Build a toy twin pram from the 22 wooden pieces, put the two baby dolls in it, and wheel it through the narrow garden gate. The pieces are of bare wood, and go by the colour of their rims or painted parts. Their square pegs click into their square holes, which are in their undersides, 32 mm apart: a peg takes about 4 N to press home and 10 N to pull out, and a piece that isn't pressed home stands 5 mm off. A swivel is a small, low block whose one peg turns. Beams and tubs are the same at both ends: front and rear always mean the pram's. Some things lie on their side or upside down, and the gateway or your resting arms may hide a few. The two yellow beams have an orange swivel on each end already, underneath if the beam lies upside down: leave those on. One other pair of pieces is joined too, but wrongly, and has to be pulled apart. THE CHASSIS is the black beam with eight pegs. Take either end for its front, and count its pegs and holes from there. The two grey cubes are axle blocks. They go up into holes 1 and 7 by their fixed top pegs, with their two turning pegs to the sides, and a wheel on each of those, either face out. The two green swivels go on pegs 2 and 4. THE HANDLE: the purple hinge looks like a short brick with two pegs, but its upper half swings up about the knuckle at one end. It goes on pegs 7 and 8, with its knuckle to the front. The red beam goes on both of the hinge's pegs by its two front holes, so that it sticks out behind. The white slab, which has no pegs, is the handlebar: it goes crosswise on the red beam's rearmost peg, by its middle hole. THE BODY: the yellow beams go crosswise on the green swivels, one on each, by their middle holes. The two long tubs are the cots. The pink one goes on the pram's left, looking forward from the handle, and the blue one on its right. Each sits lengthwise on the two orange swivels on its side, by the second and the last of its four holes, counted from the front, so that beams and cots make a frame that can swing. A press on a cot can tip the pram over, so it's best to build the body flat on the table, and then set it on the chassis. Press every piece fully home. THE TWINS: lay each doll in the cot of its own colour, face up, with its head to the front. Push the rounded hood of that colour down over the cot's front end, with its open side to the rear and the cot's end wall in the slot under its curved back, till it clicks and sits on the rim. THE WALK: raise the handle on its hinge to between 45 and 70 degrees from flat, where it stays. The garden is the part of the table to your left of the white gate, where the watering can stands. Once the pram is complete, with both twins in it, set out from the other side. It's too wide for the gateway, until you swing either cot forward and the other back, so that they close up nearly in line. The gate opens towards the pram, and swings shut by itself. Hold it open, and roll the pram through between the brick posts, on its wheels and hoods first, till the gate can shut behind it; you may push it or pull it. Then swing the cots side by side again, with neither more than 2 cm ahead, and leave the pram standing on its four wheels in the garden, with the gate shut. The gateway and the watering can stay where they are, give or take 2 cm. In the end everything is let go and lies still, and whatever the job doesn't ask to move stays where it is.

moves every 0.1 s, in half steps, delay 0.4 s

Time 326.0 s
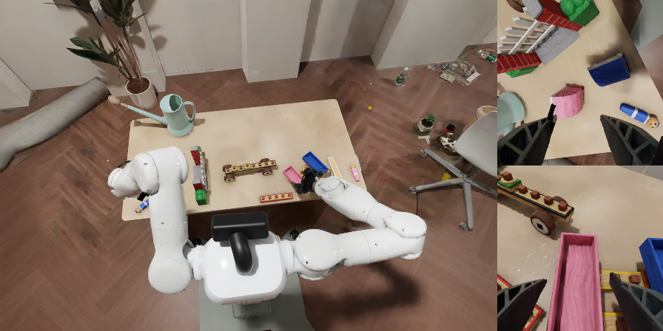C562 R552804394459573554575494566067e611711304 L395775376504592539465538414047e441656333

R511492515500472476515 L463540487491468485500e440520502
R513492517500474476515 L465538487491468485500e432518495
R513494517498472476509 L467536492493468483500
R513494517498472478500 L467538492491468485500
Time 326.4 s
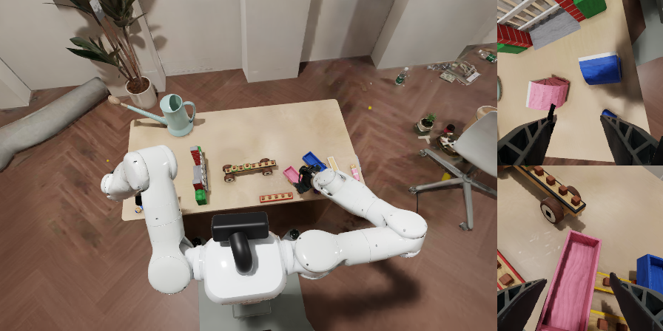C562 R553800395465582545556480580067e611711307 L386784373507594534494534406047e430662336

R515494517498472478500 L465540489489468485500
R513496515496470478500 L467540492491468485500e437526487
R513496515495470480500 L465538489491468487500e435526481
R513496515495470480500e488504527 L469538492491466485500
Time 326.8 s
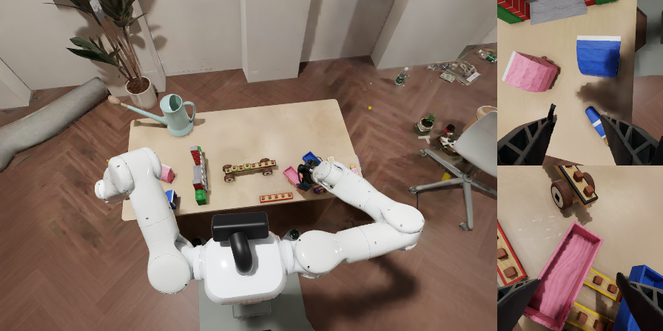C562 R556800397471588537534473590081e609710311 L379791370510595529521527406047e419667336

R515496513493470479500e488504527 L466538494491468487500
R511500513493470481500 L465540489489468487500
R511500513493468481500 L471542492489468487500
R513496513491468483500 L476546496491466489500
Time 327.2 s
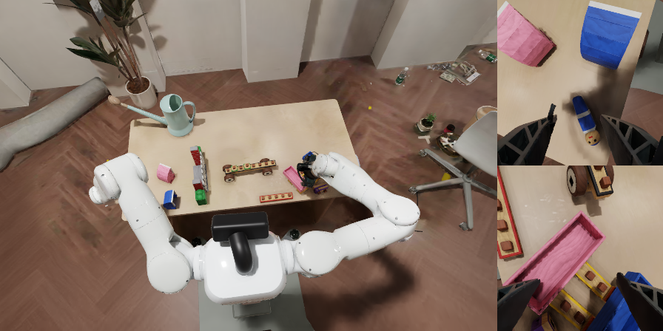C562 R559799400478593529508473596081e607709317 L372799368513596525545517412047e408673335

R513496513491470485500 L488546499491472491500
R513496515493476487500 L498542500493480491500
R507498511495482490500 L500532504496486494500
R509502511495476488500 L500516502498494498500
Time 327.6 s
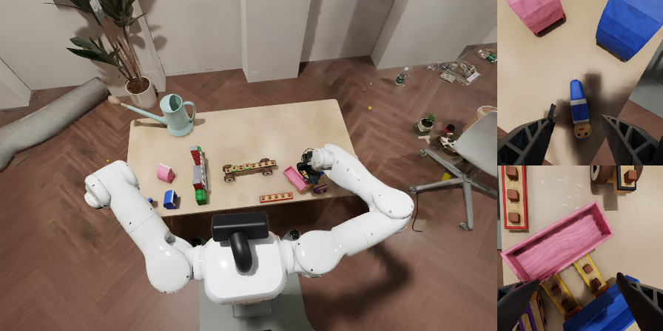C562 R561799401485597519483479596081e604709323 L366808366516596521566505425047e400681333

R509506509491470487500 L500504502
R508510507489468487500
R504512504489470487500
R502510502493480491500
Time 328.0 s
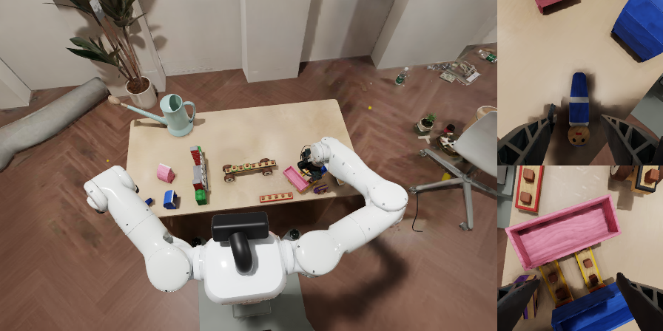C562 R563799403490599513467485593081e602708328 L366814366518597519574500432047e396687333

R502510502496488494500e491512511
R504514500494490496500e491514509
R498516498494488498500
R500514500494490496500
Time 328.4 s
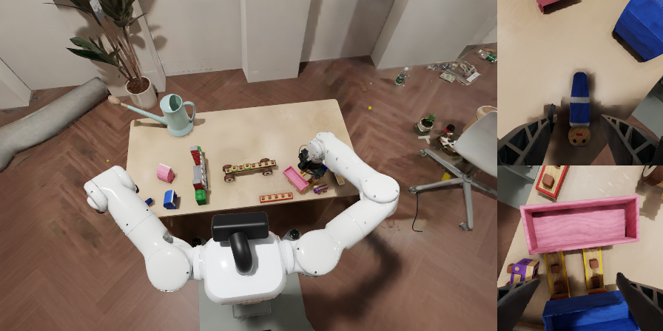C562 R564801404497600504446495584081e597708334 L365814366517597519574500433047e396687333

R500508500498494498500
hold
hold
hold
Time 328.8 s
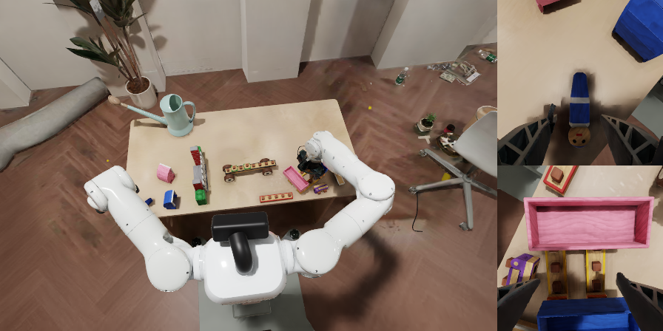C562 R564804404499600500439499579081e596709336 L365814366518597519574500432047e396687333

hold
R502518498
R502534498
R502538496
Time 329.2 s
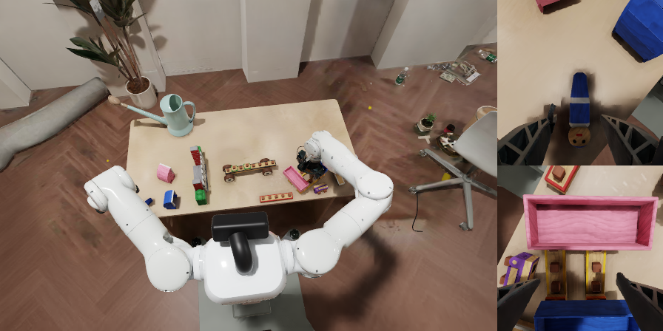C562 R564804404500600501438499579081e595710337 L365814366518597519574500432047e396687333

R500530498
R500524500
R502520502
R502516500
R502514500
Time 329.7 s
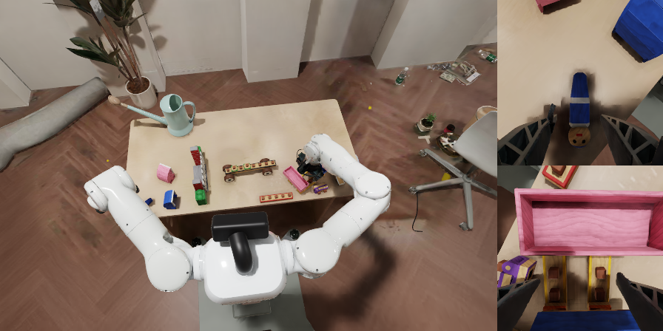C562 R565810404499600501438499579081e594711338 L365814366518597519574500432047e396687333

R500516502
R500512502
R500508500
R502506502
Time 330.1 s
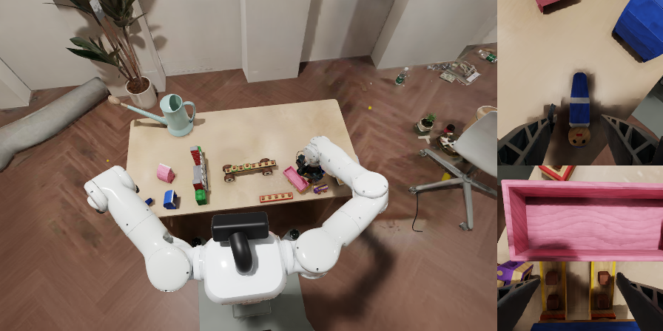C562 R565814404499600500438499579081e593713338 L366814366518597519574500432047e396687333

R502504502
hold
hold
hold
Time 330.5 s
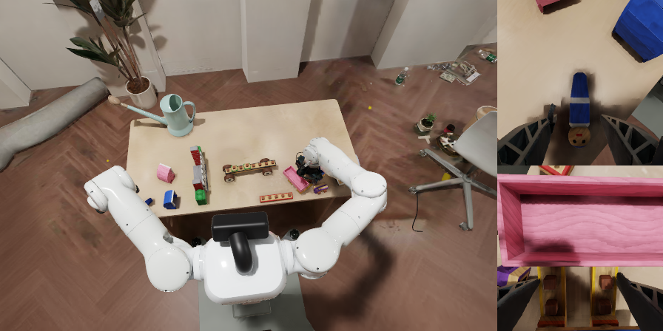C562 R565816404499600500438499579081e593714339 L366814366518597519574500432047e396687333

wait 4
R500504502
R500510502
R498512500
R498514498
R500512498
R502512498
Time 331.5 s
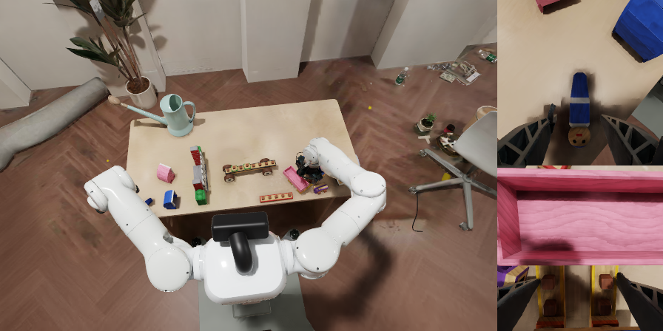C562 R565817404499600501438499579081e592714339 L366814366518597519574500432047e396687333

R500506500498500498494
R500502500498500498494
R498500500500500500487
R500500500500500500487
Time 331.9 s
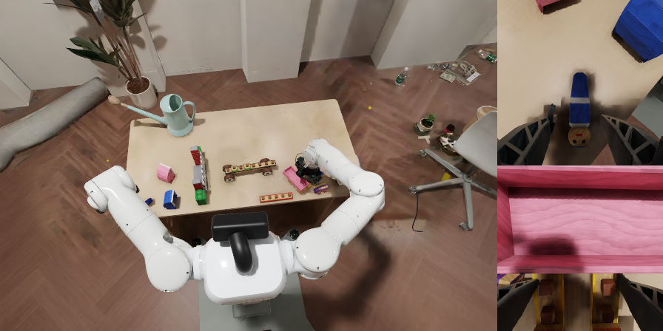C562 R565819404500600501438499579081e592715340 L366814366518597519574500432047e396687333

R500500500500500500494
R500500500500500500494
R500500500500500500494
R500500500500500500504
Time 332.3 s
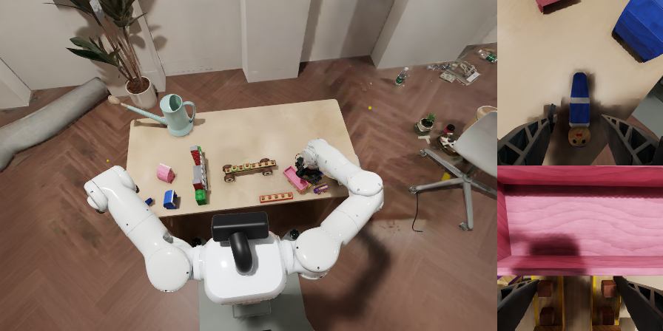C562 R565819404500600500438500579077e591715340 L366814366518597519574500432047e396687333

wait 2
R498466500
R498430500
R467416510502496502500
R439422516504492502500
R421446512502480502500
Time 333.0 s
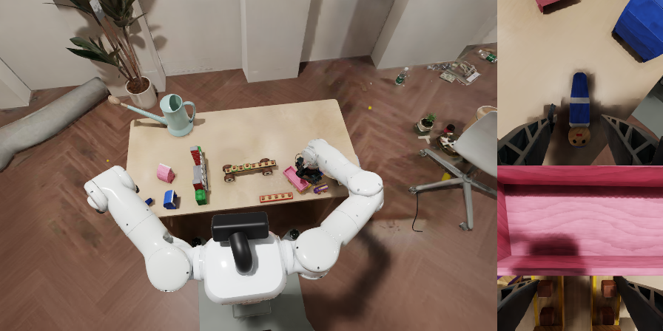C562 R565818403501600499438502579077e591714340 L366814366518597519574500432047e396687333

R421464512502470502500
R443480508502476500500
R443482510502476500500
R435480509500470500500e474504522
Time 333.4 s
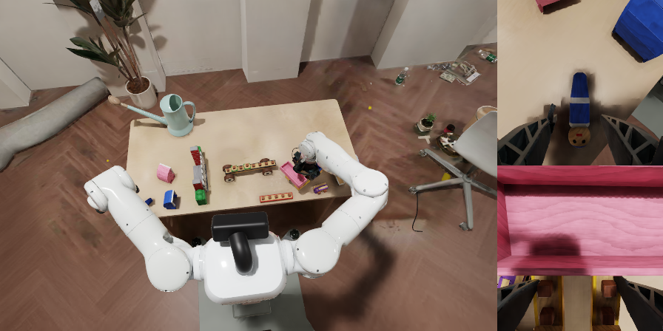C562 R556804404500600499434501575077e592710340 L366814366518597519574500432047e396687333

R443482510500474500500e477504518
R443484508502476502500
R439484508500472500500
R445484508502476500500
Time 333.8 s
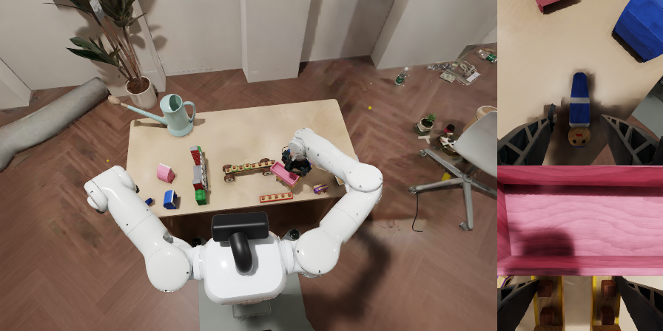C562 R544801405501600499420501560077e587709344 L366814366518597519574500432047e396687333

R443482512502476500500
R435482509500470500500
R443482510502476502500
R443484510502476502500
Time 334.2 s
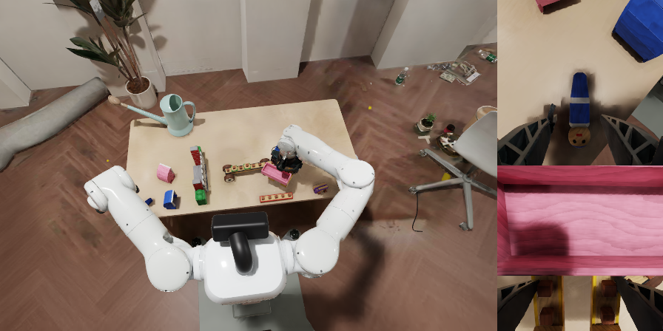C562 R533798406500600500411501546077e581709349 L366814366518597519574500432047e396687333

R437482511502472500500
R443482508502476500500
R445482510502476500500
R437482511500472500500
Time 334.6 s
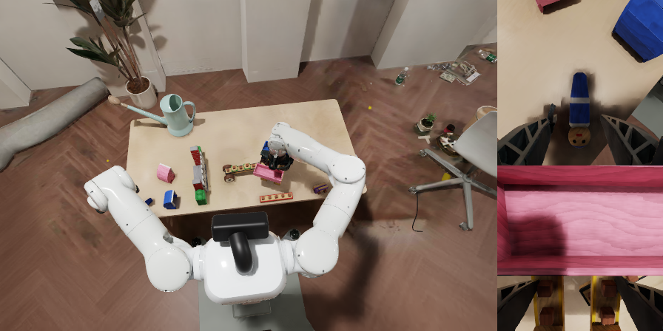C562 R523796408500600499404500529077e575708352 L366814366518597519574500432047e396687333

R443484510502476500500
R443484508502476500500
R437482509500472500500
R443482508502478502500
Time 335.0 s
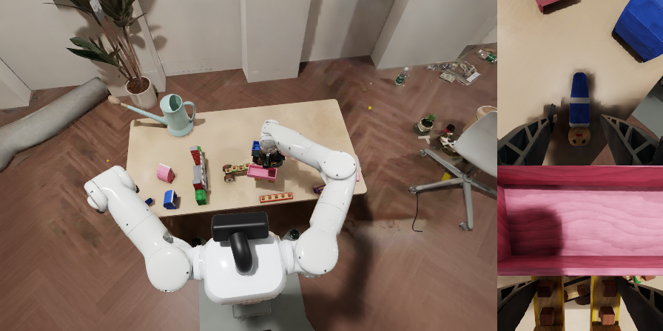C562 R511793409500600499401500510077e568707356 L366814366518597519574500432047e396687333

R441482510502478500500
R435482509500474500500e441486512
R439482508502480502500e445486508
R451496508502492500500
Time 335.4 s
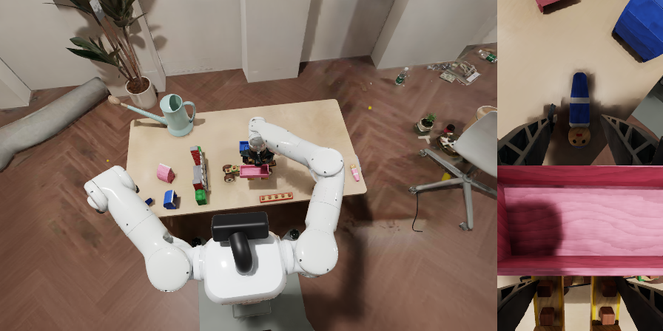C562 R500791410500600500400500494077e558707359 L366814366518597519574500432047e396687333

R457506509
R454510503
R464508501
R482512503
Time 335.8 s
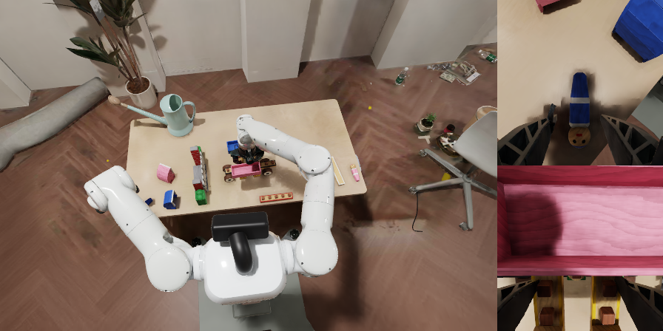C562 R490789411500600500402500482077e549706360 L366814366518597519574500432047e396687333

R492516501
R498518500
R498516500
R500514500
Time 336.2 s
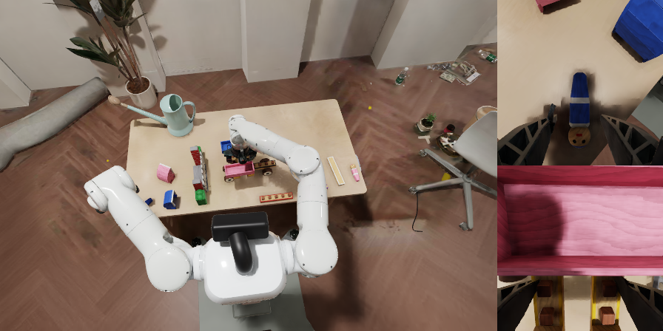C562 R484791412500600500402500481077e543707361 L366814366518597519574500432047e396687333

R500514500
R498514500
R498508502
hold
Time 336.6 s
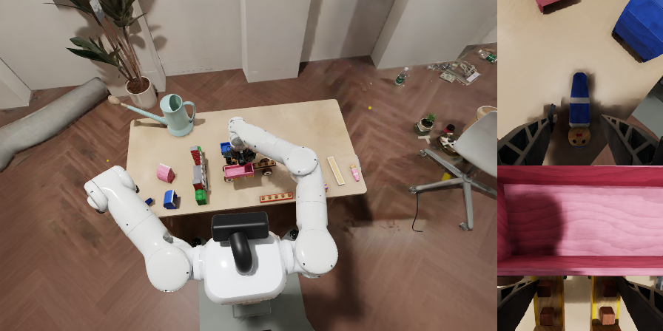C562 R484794412500600500402500481077e542709361 L366814366518597519574500432047e396687333

hold
hold
hold
R500502500
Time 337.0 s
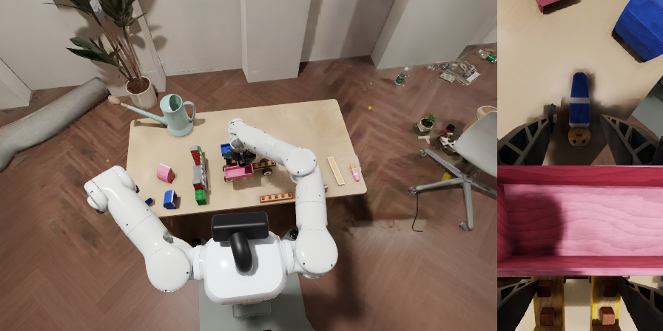C562 R484797412500600500402500481077e541710361 L366814366518597519574500432047e396687333

R500504498
R500504498
R500504498
R500504500
R500504500
R500504500
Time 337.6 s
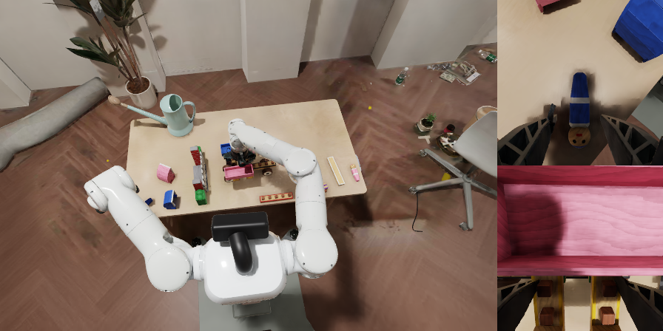C562 R483797412500600500402500481077e541711361 L366814366518597519574500432047e396687333

R500504500
R500504500
R500504500
R500504500
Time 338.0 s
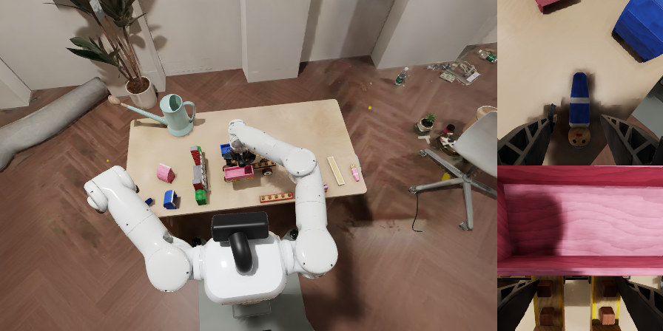C562 R483798412500600500402500481077e541711361 L366814366518597519574500432047e396687333

R500504500
R500506500
R500506500
hold
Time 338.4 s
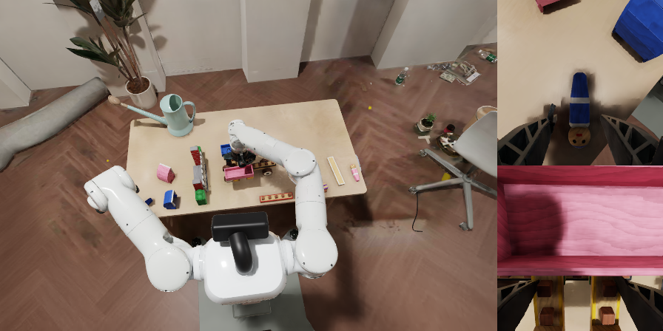C562 R483798412500600500402500481077e541711361 L366814366518597519574500432047e396687333

hold
hold
hold
R500502498
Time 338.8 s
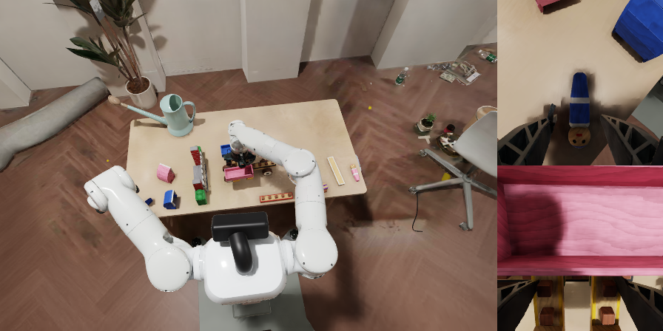C562 R483799412500600500402500481077e541712361 L366814366518597519574500432047e396687333

R500504496
R500508496
R502508494
R504510494
R504512496
R502514496
R504514496
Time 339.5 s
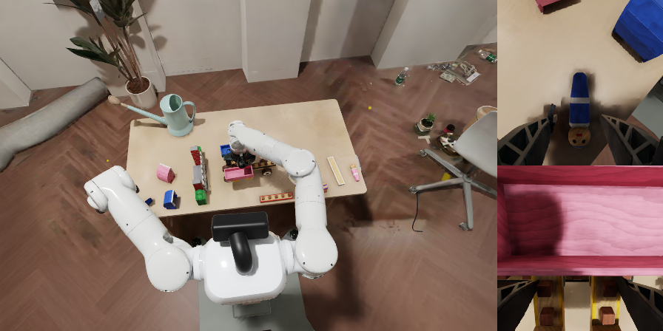C562 R483800412500600501402500481077e541712361 L366814366518597519574500432047e396687333

R504512494
R505512492
R503514492
R500500500
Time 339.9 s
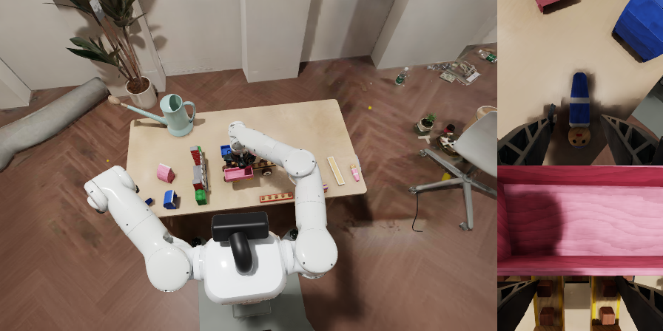C562 R483801412500600501402500481077e541713361 L366814366518597519574500432047e396687333

R500500500500500500500
hold
hold
hold
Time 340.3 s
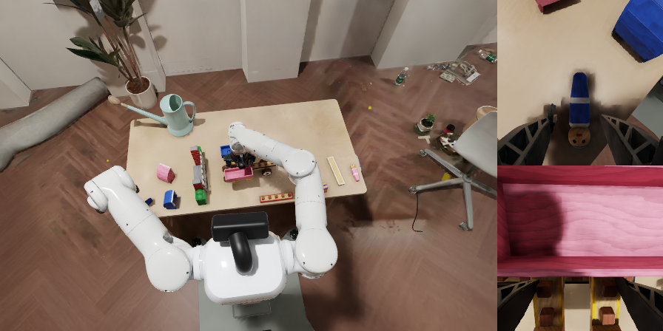C562 R483801412499600501402500481077e541713361 L366814366518597519574500432047e396687333

R502502500500500500514
R502502500500500500505
hold
hold
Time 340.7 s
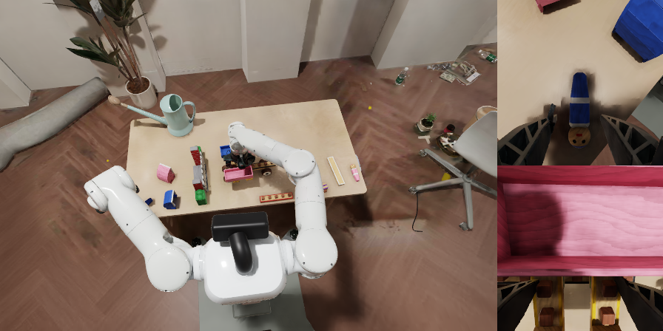C562 R483801412499600501402499481077e541713361 L366814366518597519574500432047e396687333

hold
hold
hold
hold
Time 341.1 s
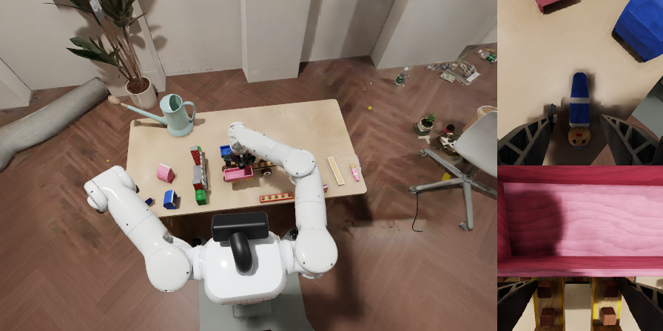C562 R483801412499600501402499481081e541713361 L366814366518597519574500432047e396687333

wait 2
L506506504
L511512511500502500500
L507518511
L502518506
L500518500
L500514500
L498512500
L498514502
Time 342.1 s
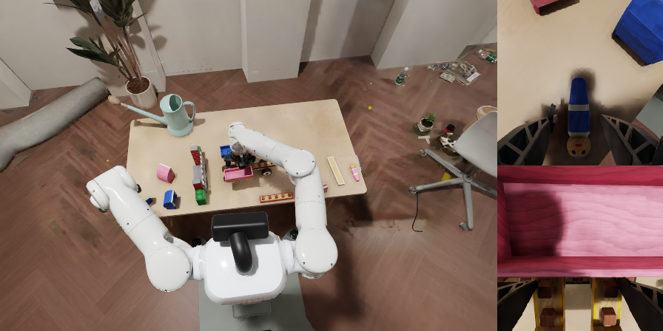C562 R483801412499600501402499481081e541713361 L367817367518597519573500431047e397689334

L498514500
L500508500500500500460
L500502500500500500460
L500500500502500500467
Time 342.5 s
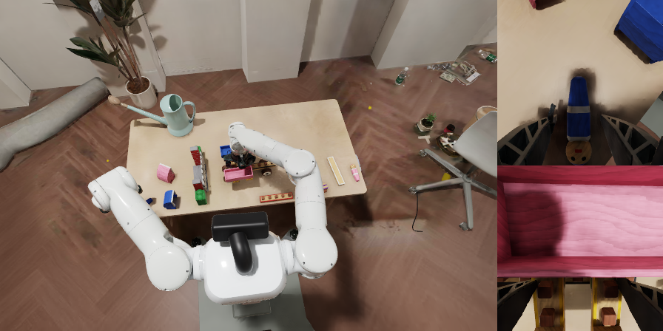C562 R483801412499600501402499481081e541713361 L367820367518597518573500431047e396691334

L500500500502500500476
L500500500500500500476
L500500500500500500476
hold
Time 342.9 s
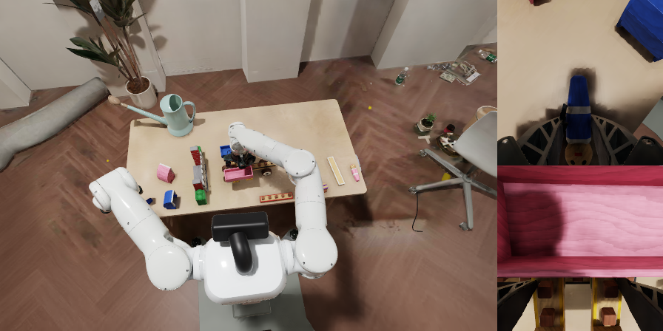C562 R483801412499600501402499481081e541713361 L367821367518597519573500431025e396693335

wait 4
R500466500 L500464500
R500430500 L502430500
R504398504 L509402509
R508390505 L521394512
R534430500 L538420523500504500490e524430480
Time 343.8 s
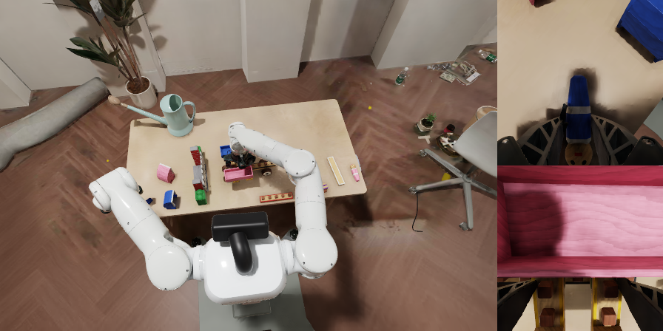C562 R483800411500600500402500481081e541712361 L367820367518597519573500431025e397691334

R557474494 L550450528500506500490e523452488
R573500487 L562464533500508500490
R547500493 L538476523
R547500493 L540482523500508500490
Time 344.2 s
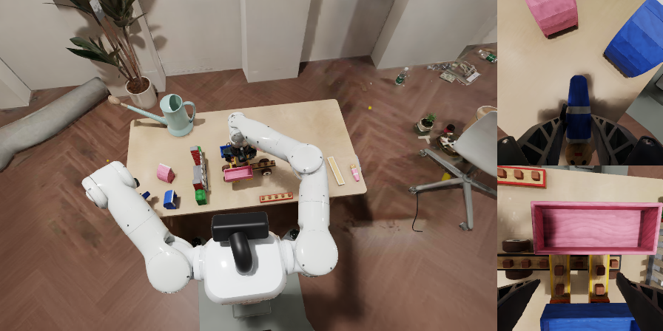C562 R485782410499600501402499480081e547703360 L371800370517597519572500431025e401676331

R557500488500498500500e551486486 L552482526498510500490
R575502487e564486481 L567474539500514500490
R549500494 L542484523500508500490
R547500493500498500500 L542486523500508500490e512488499
